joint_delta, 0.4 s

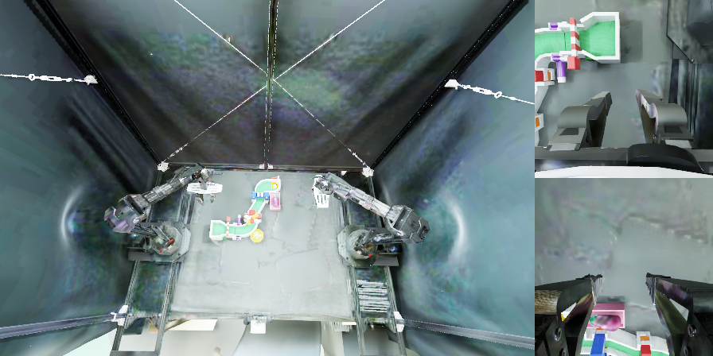R joints -39 -12 23 1 78 141, 182 -234 175, 1 1 -100, -100 0 -1, 39. L joints 49 -8 25 -12 86 -40, 159 272 164, -31 0 -95, 0 100 0, 29. Camera -234 9 1226, 45 -1 -90, 2 -100 2

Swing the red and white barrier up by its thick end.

done
